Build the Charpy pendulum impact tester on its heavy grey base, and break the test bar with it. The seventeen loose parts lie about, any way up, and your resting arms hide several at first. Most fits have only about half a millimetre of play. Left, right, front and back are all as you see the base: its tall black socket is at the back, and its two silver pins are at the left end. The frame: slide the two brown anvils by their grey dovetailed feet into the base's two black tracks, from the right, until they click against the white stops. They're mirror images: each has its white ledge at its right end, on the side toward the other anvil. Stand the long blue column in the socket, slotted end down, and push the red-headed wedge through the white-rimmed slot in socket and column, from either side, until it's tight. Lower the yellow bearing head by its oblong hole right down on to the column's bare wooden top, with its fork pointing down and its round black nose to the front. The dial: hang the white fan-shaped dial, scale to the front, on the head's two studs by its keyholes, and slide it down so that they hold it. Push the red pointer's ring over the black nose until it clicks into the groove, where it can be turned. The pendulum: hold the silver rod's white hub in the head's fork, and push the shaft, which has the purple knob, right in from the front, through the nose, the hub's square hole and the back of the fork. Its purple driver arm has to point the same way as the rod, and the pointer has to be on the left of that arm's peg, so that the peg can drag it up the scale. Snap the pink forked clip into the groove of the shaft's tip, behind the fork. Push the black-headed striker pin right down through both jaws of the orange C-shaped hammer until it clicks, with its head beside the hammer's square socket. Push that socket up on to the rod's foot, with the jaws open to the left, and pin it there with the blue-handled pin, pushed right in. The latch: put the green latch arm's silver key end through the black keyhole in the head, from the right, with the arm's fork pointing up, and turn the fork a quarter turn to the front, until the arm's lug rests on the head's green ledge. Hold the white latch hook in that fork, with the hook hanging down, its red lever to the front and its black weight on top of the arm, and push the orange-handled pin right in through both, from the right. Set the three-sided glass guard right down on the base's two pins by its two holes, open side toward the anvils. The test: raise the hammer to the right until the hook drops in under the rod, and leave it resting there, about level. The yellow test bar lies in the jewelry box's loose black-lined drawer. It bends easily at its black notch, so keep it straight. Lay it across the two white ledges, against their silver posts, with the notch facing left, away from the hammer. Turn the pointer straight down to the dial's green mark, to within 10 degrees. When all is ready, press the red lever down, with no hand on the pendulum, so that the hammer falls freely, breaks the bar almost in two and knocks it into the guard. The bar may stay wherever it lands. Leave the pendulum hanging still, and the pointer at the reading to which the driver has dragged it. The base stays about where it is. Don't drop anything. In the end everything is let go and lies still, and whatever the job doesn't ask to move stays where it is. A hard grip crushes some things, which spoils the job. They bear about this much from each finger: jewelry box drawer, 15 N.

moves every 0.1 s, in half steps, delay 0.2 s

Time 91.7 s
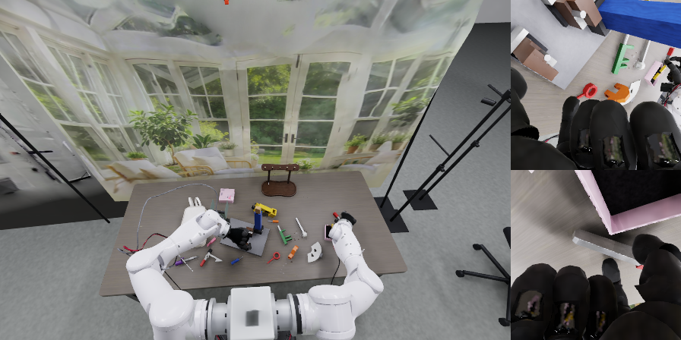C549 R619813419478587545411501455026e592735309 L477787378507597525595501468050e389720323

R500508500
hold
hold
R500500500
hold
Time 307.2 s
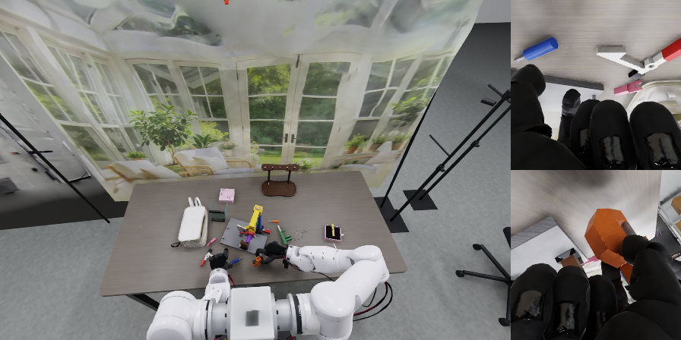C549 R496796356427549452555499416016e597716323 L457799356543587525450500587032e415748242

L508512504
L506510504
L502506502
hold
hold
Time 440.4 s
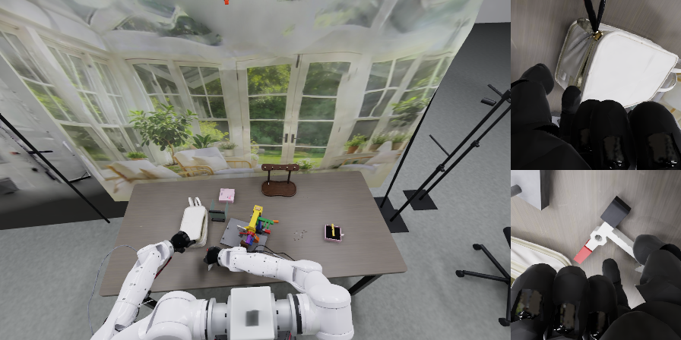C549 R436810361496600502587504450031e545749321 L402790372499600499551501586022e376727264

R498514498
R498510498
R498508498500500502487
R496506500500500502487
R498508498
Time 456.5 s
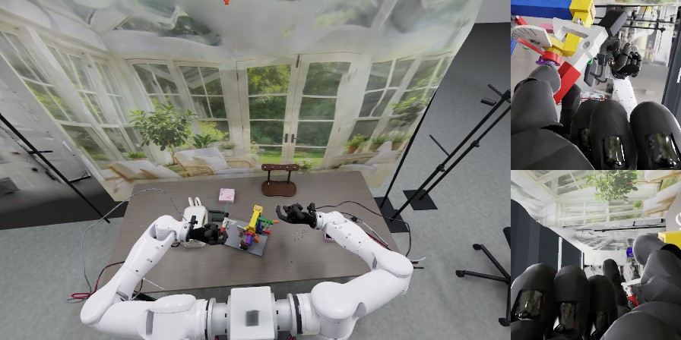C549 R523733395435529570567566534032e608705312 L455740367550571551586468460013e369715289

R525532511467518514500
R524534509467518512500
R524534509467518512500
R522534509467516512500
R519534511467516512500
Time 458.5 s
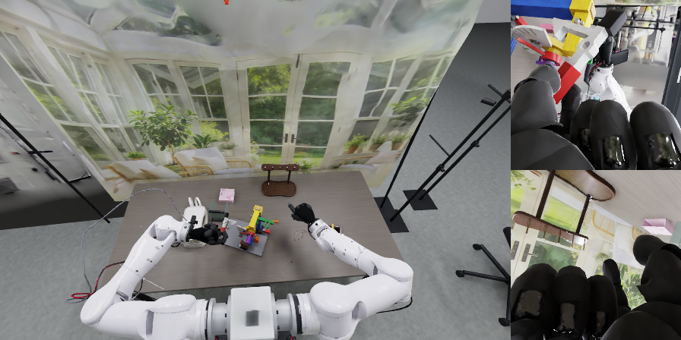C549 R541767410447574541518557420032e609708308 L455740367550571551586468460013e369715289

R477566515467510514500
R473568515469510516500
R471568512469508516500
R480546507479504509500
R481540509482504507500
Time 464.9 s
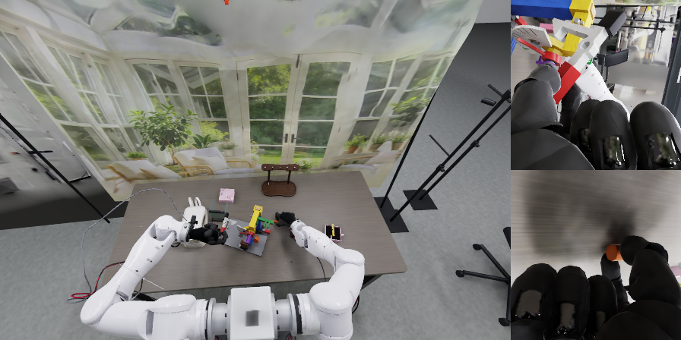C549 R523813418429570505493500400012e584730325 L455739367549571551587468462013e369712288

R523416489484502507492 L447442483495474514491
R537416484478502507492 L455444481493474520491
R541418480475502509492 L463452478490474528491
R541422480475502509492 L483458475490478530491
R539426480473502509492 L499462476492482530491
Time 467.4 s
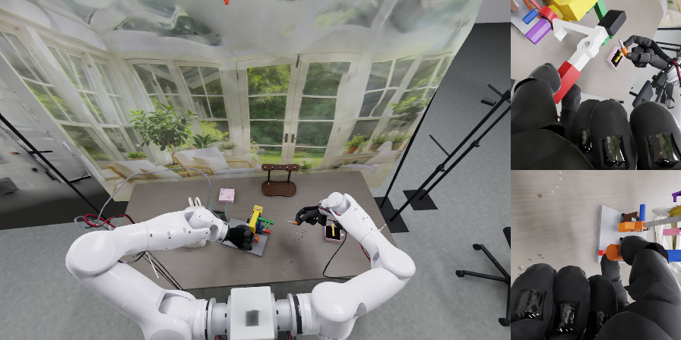C549 R544761388413525457497411454012e607702314 L482731355502593536597507478013e389645310

R481470473473502509492 L556532499494508496491
R483474479480500507492 L544528496494506498491
R479476479478500507492 L540534508496506500491
R474472468469502508492 L545542521496506498491
R479480479482500507492 L531532512
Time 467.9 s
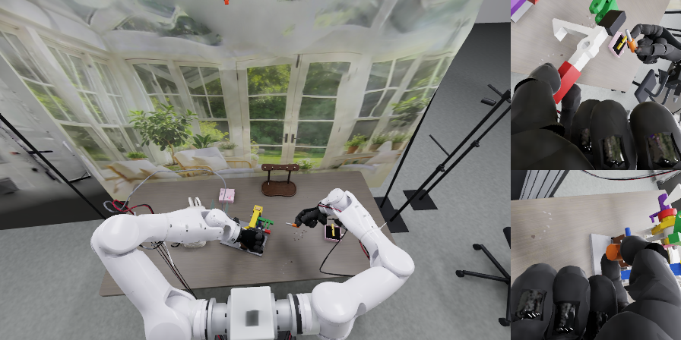C549 R541755382411511455501403474012e607701316 L493738355506595532596504472013e398647322

R473482478482500507492 L515526517
R460480470471502508492 L511528527
R467486476480500507492 L509522521
R469494482486498505492 L504510506
R465494484484500505492
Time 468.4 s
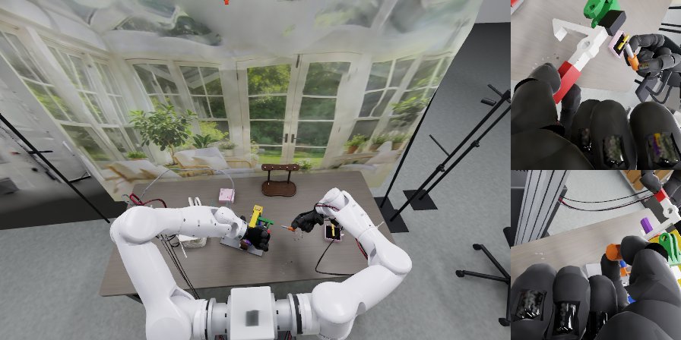C549 R535750375410495457507400497012e606702317 L499746360507595530595502470013e405651331

R461496484484500505492
R469496488488500505492
R474500495494498504492
R478504501
R482504505
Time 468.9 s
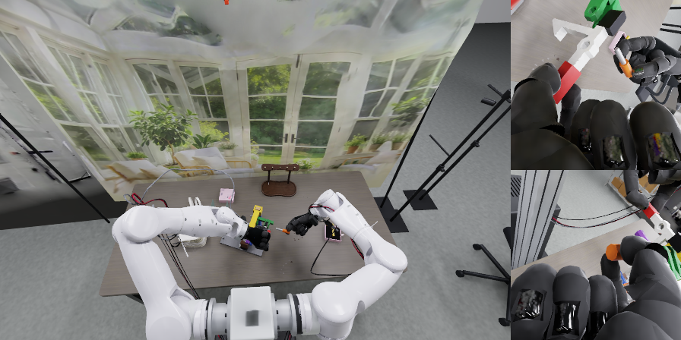C549 R528750372410487459510401509012e604703319 L499746360507595530595502470013e406652332

R482502505
R482502505
R482502505
R486500505e495490510
R492498504e500488506
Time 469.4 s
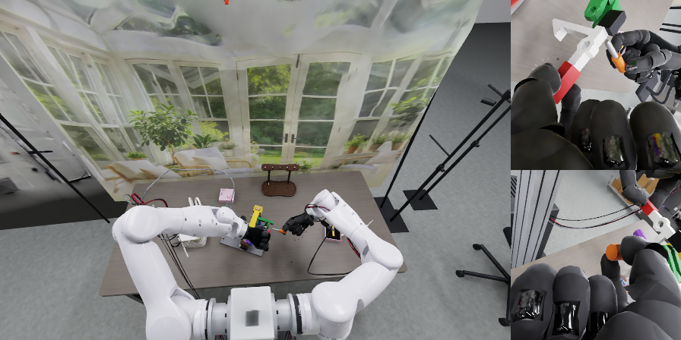C549 R524751372410486458510401510012e602705322 L499746360507595530595502470013e406652332

hold
R498496502
R498496502
R498496502
R498496500
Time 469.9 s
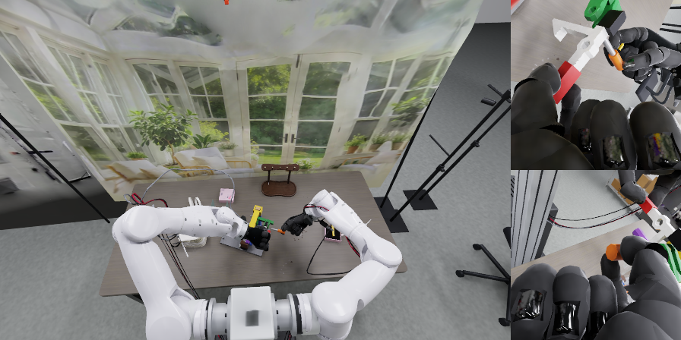C549 R523752373410486459510401511012e602704323 L499746360507595530595502470013e406652332

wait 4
L500500502504502500491
L498502506506504500491
L498504504
L500504504
L500504504
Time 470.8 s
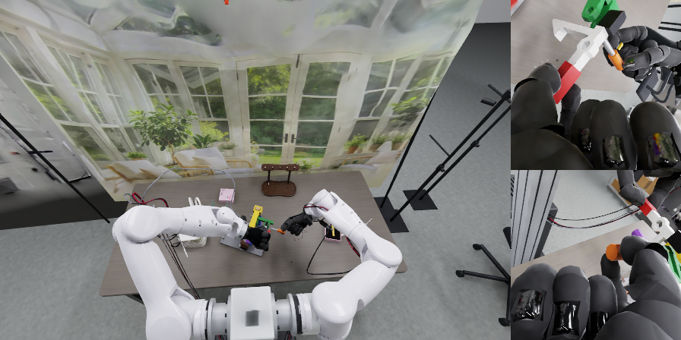C549 R522751373410486458511401510012e602704323 L499747360508594532595503468013e406652332

L500502504
L500502504
L500502504
L500502504
L500502502
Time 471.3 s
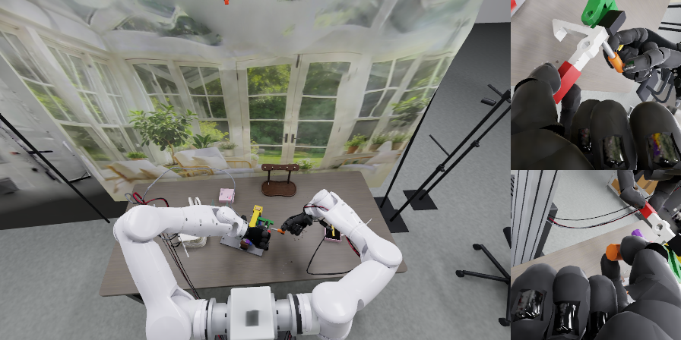C549 R522751373410486458511401510012e602704323 L499747361508594532595503468013e406652332

L500504502
L502504504
L500502502
hold
hold
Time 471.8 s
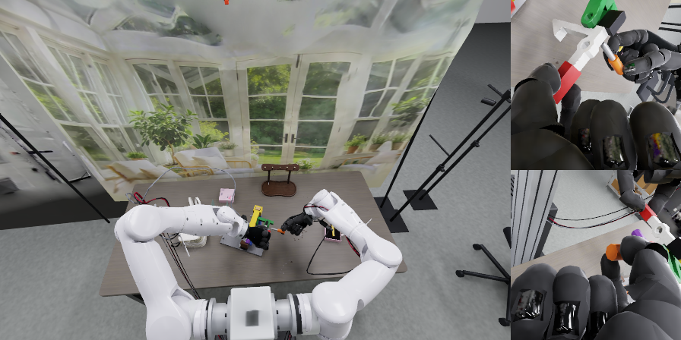C549 R522751373410486458511401510012e602704323 L500748362508594532595503468013e407653333

hold
L500500502
L502502504
L502502506
L502504506
L502502506
L502502504
L502502504
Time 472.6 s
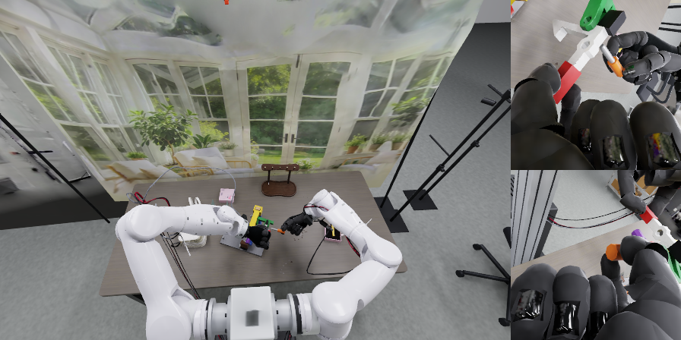C549 R522751373410486458511401510012e602704323 L500748363508594532595503468013e407653333

L502504504
L502502504
L502502504
L502502504
L502502504
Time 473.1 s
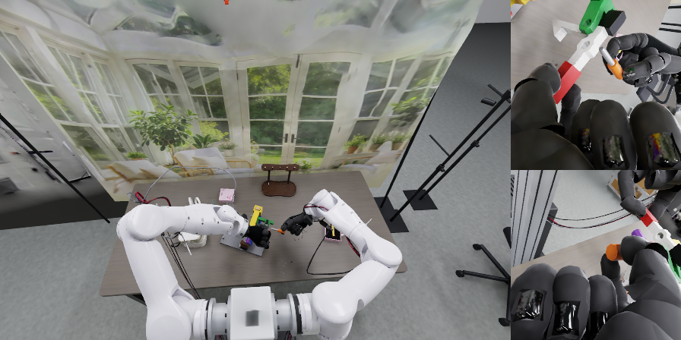C549 R522751373410486458511401510012e602704323 L500748364508594532595503468013e408653334

L502502504
L502502504
hold
hold
hold
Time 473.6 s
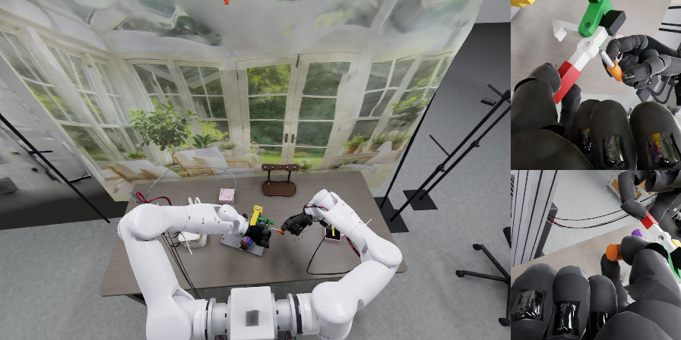C549 R522751373410486458511401510012e602704323 L500749364508594532595503468013e408654334

hold
L502502504
L502504506
L502504506
L502504508
L502504508
L502504508
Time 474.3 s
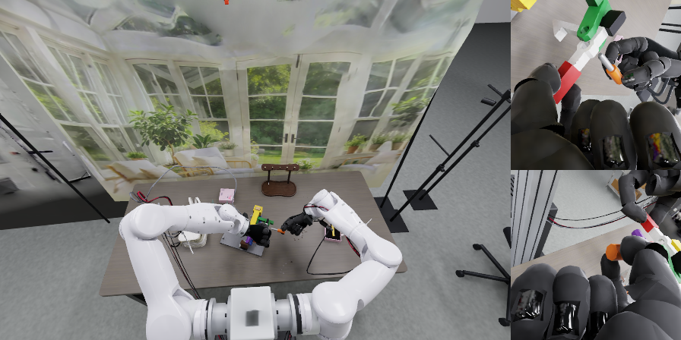C549 R522751373410486458511401510012e602704323 L501749366508594532595503468013e409654335

L502504506
L502502506
L500502506
L500504504
L500504502
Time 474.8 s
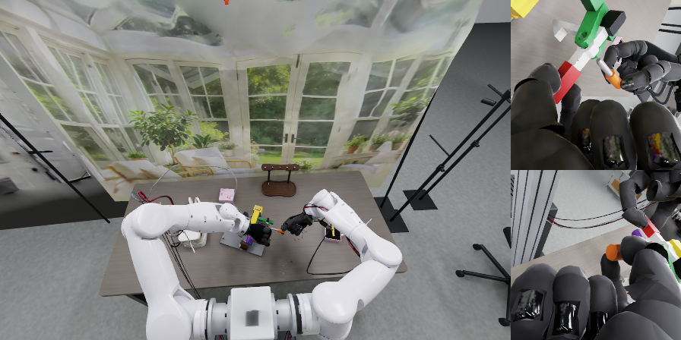C549 R522751373410486458511401510012e602704323 L501750367508594532595503468013e410655335

hold
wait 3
L502500500500496500491
hold
hold
hold
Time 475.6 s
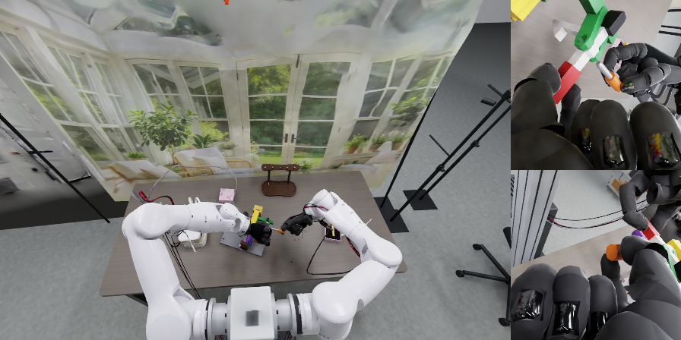C549 R522751373410486458511401510012e602704323 L501751368507594533595503469013e410655336

hold
R496500502
R492498502500502500492
R488498501500504502492
R488498499
R492502500500502502492
R492500502
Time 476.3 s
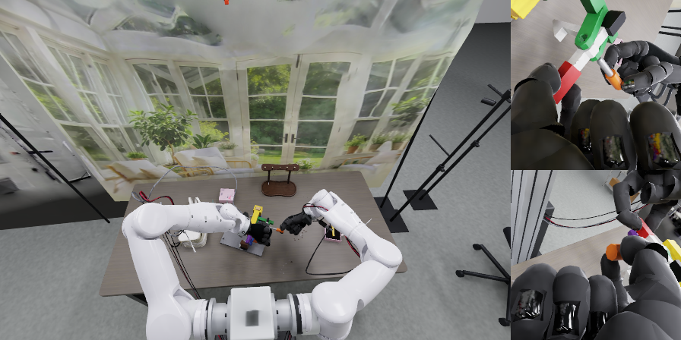C549 R521751373410486459512401509012e602704323 L501751367507594532595503470013e410655336

R492502500
R492502500
R494502500
R494502500e500488504
R494502500e500488504
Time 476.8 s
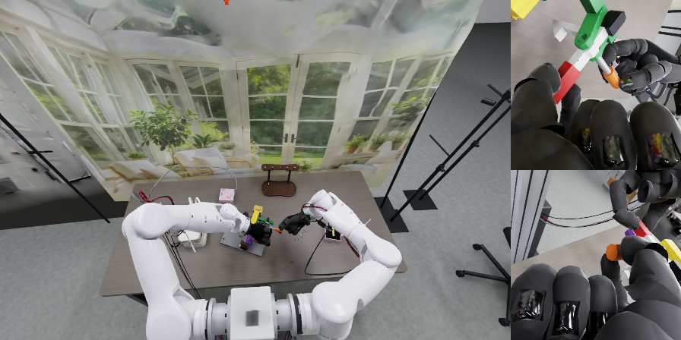C549 R520751374410485460512401509012e601704323 L501751367507594532595503470013e410655336

R498502502
R496500502
R496500502
R496500500
R496500500
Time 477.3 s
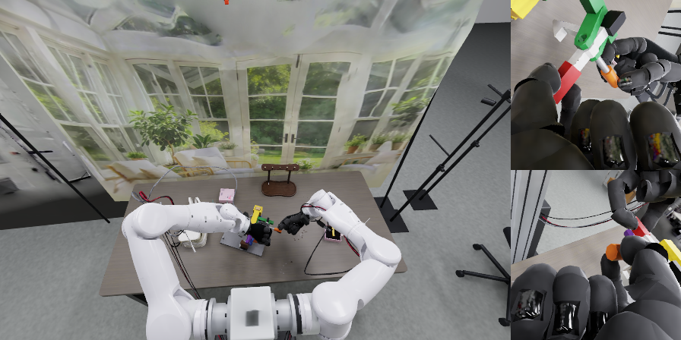C549 R519751374410485460513401509012e601703324 L501750367507594532595503470013e410655336

R494500502
R494500502
R494500502
R496500502e500488504
R494500502e500486504
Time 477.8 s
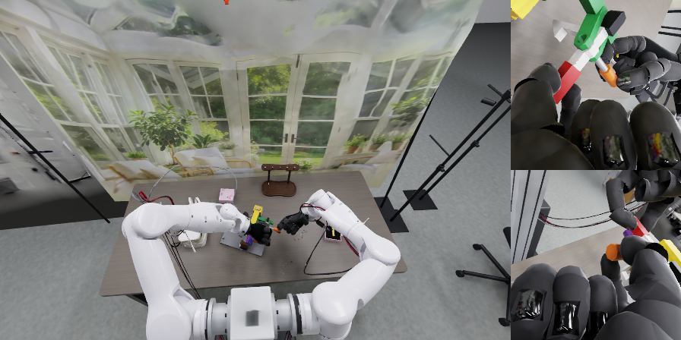C549 R518751374410485460513401509012e601703324 L501750367507594532595503470013e410655336

R496502502
R496502502
R496502502
R494500502
R490500503
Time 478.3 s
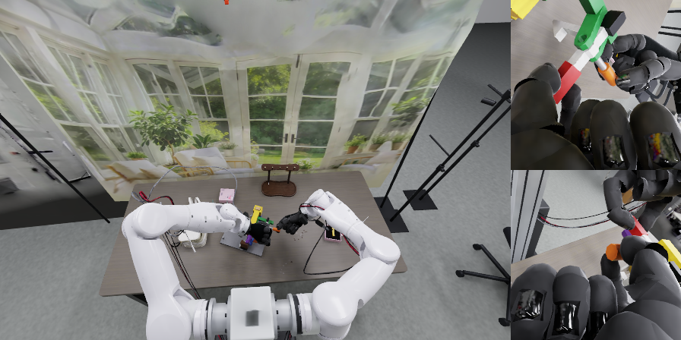C549 R517751375410485460513401509012e600702325 L501750367507594532595503470013e410655336

R490500503
R492500504
R496500502
R496502502e500488504
R496502502e500486504
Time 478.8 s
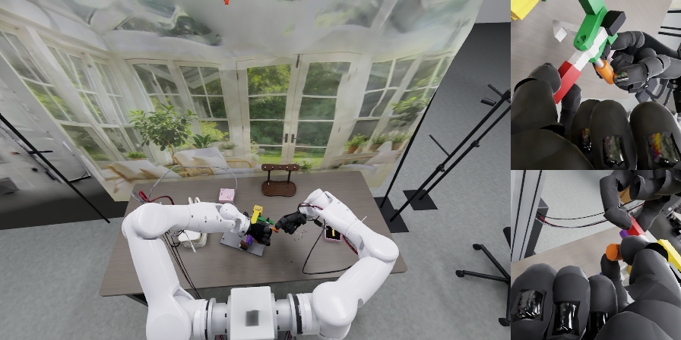C549 R515751375410485460513401509012e600702326 L501750367507594532595503470013e410655336

R496502502
R496500502
R496500502
R494502504
R492502504
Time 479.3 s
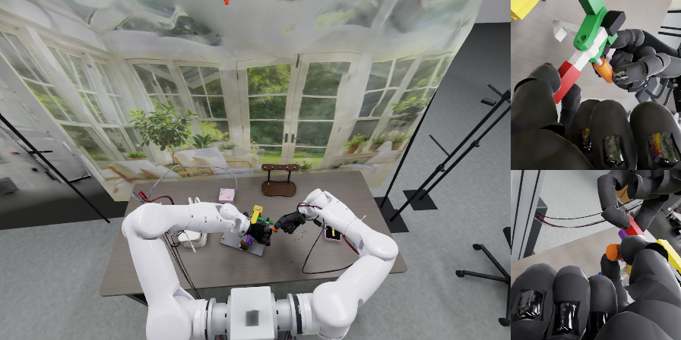C549 R514751375410485460513401509012e599700327 L501750367507594532595503470013e410655336

R490500503
R492500504
R492500504
R492500504
R494500504e498488506
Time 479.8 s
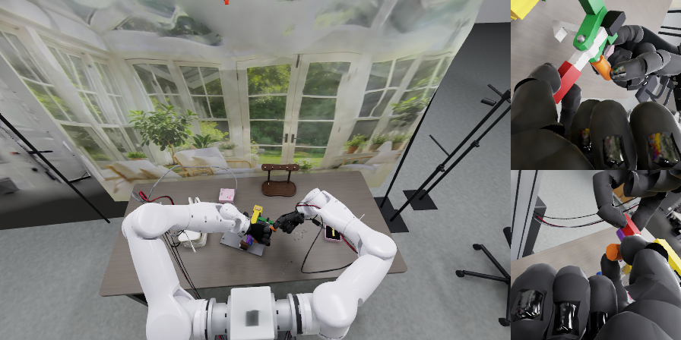C549 R513751376410485460513401509012e598701328 L501750367507594532595503470013e410655336

R494500502e498486506
R496500502
R494500502
R494500504
R492500504
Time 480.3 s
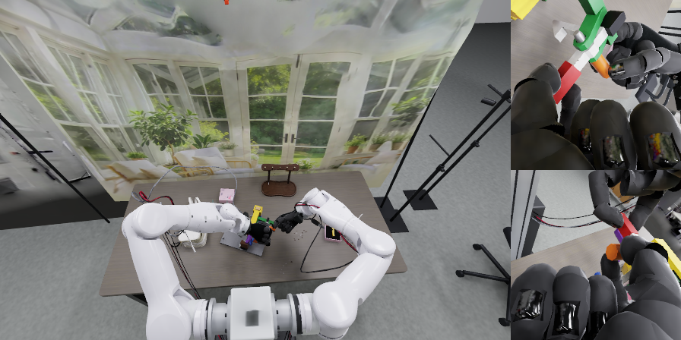C549 R512751376410485460513401509012e598699329 L501750367507594532595503470013e410655336

R500500500
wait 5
R500500500500500500518
R500500500500500500518
R498500502500500500513
hold
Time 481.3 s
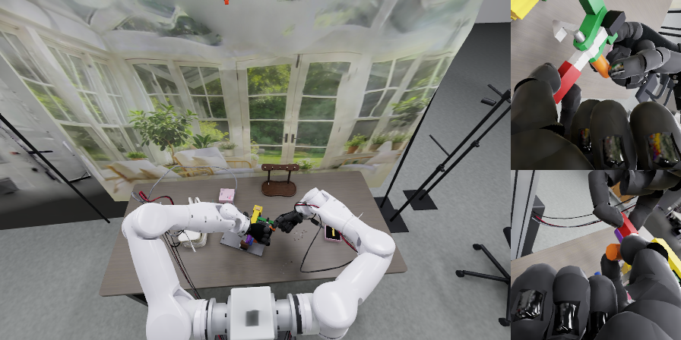C549 R512751376410485460513401509017e598699329 L501750367507594532595503470013e410655336

hold
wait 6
L500500502502500500517
L500500502500500500517
L498500500500500502513
hold
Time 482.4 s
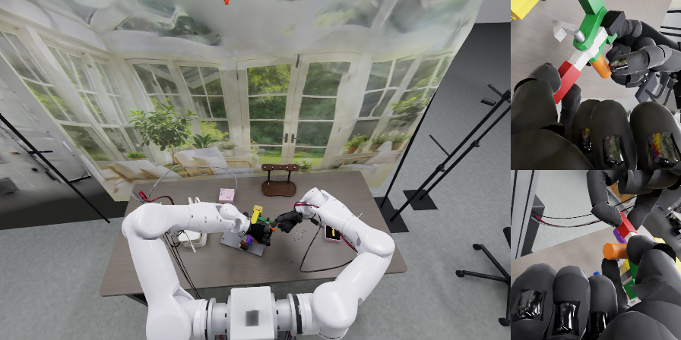C549 R511751377410485460513401509023e597699330 L502750367507594533595503470017e410655336

hold
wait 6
R520490507 L498480494
R539482516 L497458486
R541474520 L478446493502494498506
R533470516 L460450502502486498506
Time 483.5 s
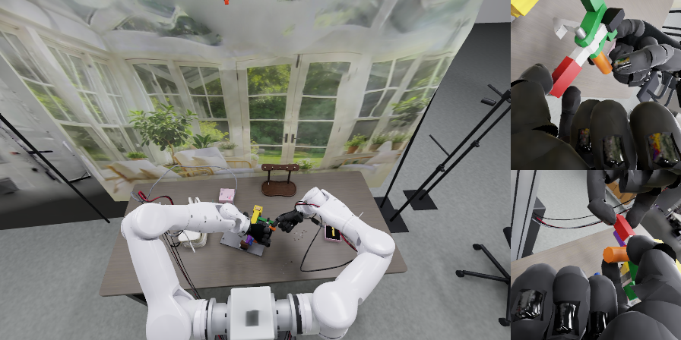C549 R513749377410484460513401510023e598698330 L501748366506595532595504470023e409654334

R525468511 L441472517500478498500
R525472511 L434490526500474498500
R518482509 L451500521498480498500
R510462505 L451502521498480498500
R504440500 L440504527500476498500
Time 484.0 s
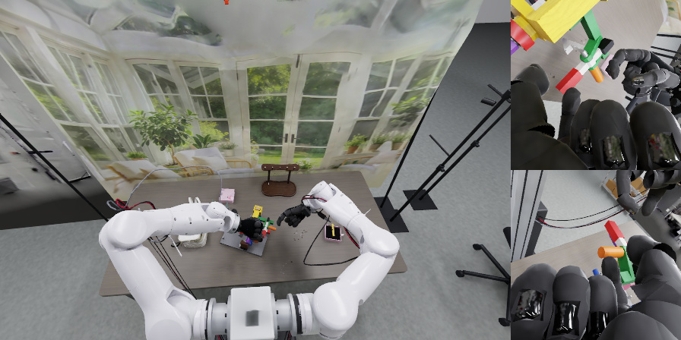C549 R520743380410484460513401510024e599695329 L491741368503594533598503483028e400650326

R502444500 L451504523500480500500
R502474502 L453506523498478500500
R502496500e500484500 L444510531498474498500
Re500482502 L452508525500478498500e467518482
L454512525500476498500e471520484
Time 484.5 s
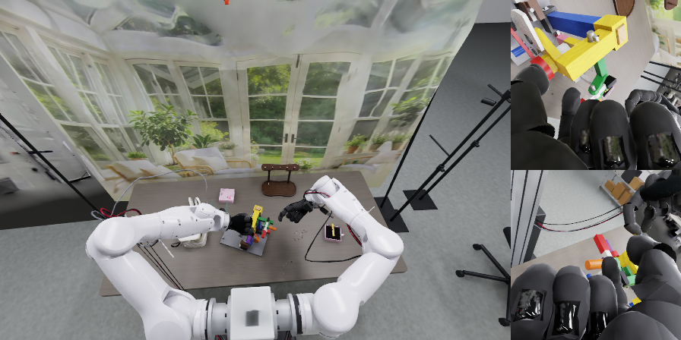C549 R520733381410484460513401509024e600691328 L478741375497594533600502503028e392651320

L448516531498472498500
L456516526498478498500
L456516530498476498500
L450522537498468498500
L458518530498476500500
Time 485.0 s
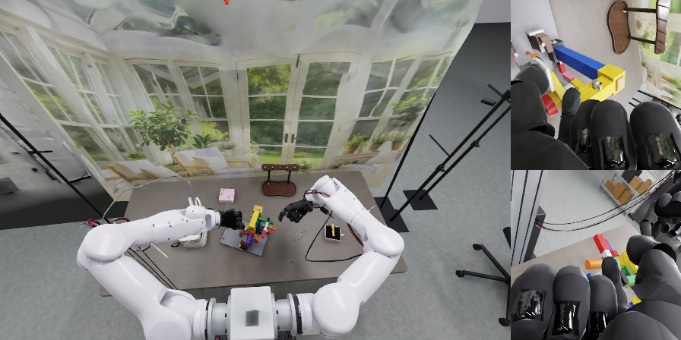C549 R521733381409485460513401509024e600690328 L467744382492595531597500523028e386655317

L460522528498476498500
Re498484502 L454526537500466498500
Re498484502 L462524526498476500500
L466524526498476498500
L458530540498468498500
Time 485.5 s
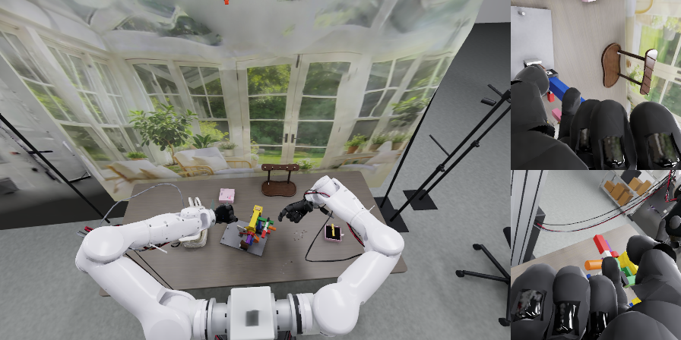C549 R521734381410484460513401509024e599689328 L457749390486595528589499547028e383658317

L470524526498478500500
L474524527500478498500
L468530540500468498500
L459542546498462498500
L465542546498462498500e510536531
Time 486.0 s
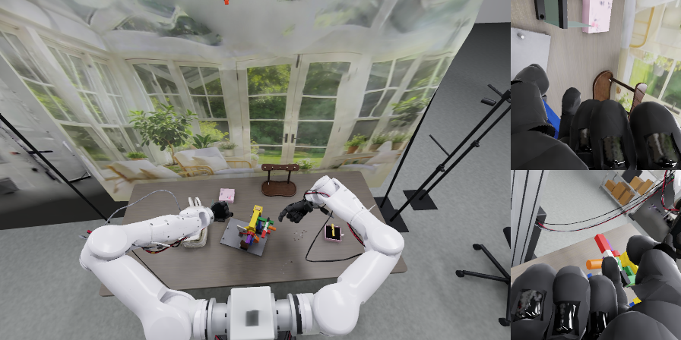C549 R521734381409485460512401509024e599688328 L450754397482595524578498563028e383661319

Re498486502 L469546546498462498500
Re498486502 L475548547498462498500
L481552547500462498500
L483554547500462498500
L492556542498466498500
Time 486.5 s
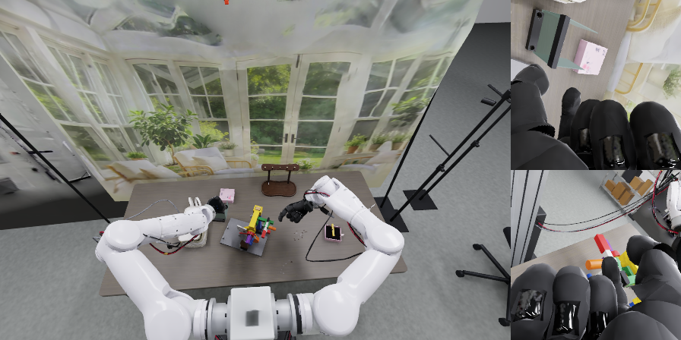C549 R521734381410485460513401509024e599686329 L441764409477596515551498586028e387669327

L500550538498472498500
L504540530498476500500
L501524518500486500500
L501518514500490500500
L499520516500488498500
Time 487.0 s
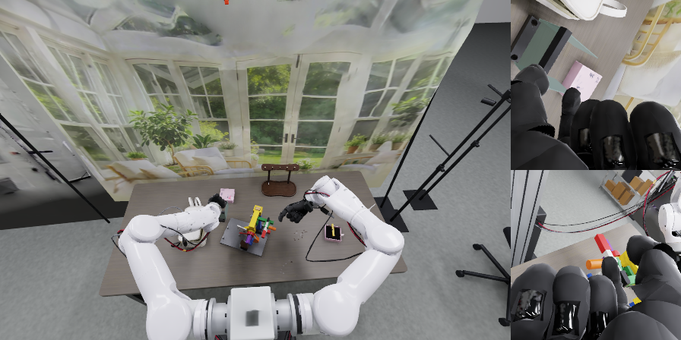C549 R521734381409485460512401509024e599686329 L439776419475597507524499597028e397679337

Re498488502 L501520516500488498500
Re498486502 L499518514500490500500
L499514512500492500500
L501514510500492500500
L499514510500492500500
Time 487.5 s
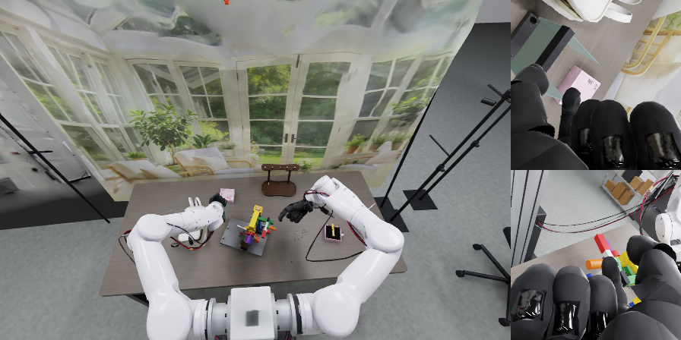C549 R521734381410485460512401509024e599685329 L439780423475597505515499599028e401683340

L499514510500492500500
L500510508
L500504504
hold
hold
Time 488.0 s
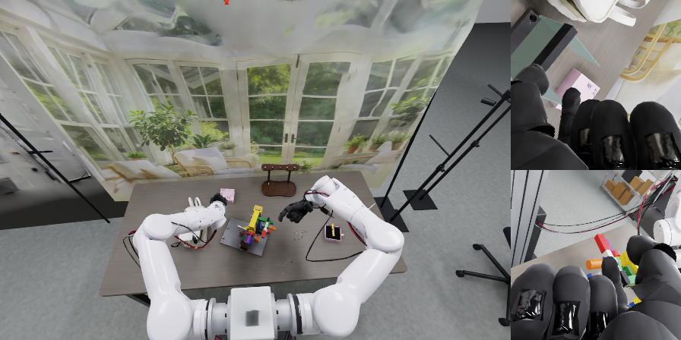C549 R521734381410485460512401509024e599684329 L439783425475597503510499599028e403686342

hold
L496506500
L496512500
L496516500
L498516502
L498512502
L500512500500500498500
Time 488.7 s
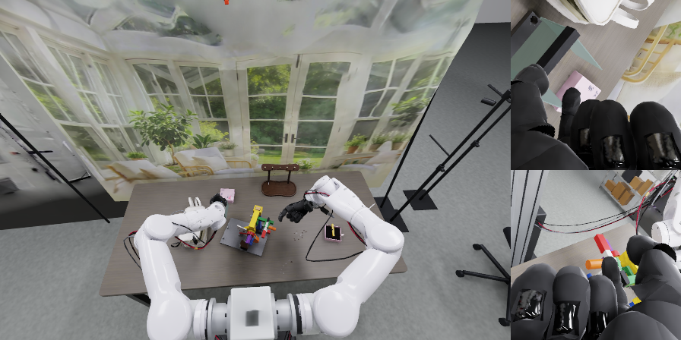C549 R521734381410485460513401509024e599684329 L439784425475597503510499600028e404687342

L498514500
L498516500
L496516500498500500500
L498512500
L500512500
